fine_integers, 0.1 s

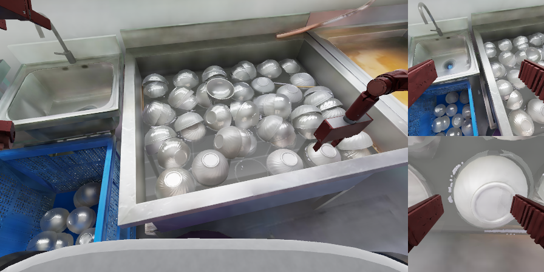R 502 -486 -64, 1 0 -100, 25 -97 0, 76. L 519 405 387, 74 0 -68, 0 -100 1, 92. Base. Camera 63 5 582, 60 0 -80, 0 -100 1
50209,-48561,-6355,31127,4008,78,7573,51863,40490,38745,28703,84,12627,9200,0,0,0

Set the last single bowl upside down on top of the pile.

49974,-51249,-7349,31148,3832,-53,7574,51870,40487,38732,28704,81,12624,9200,1,-1,-23
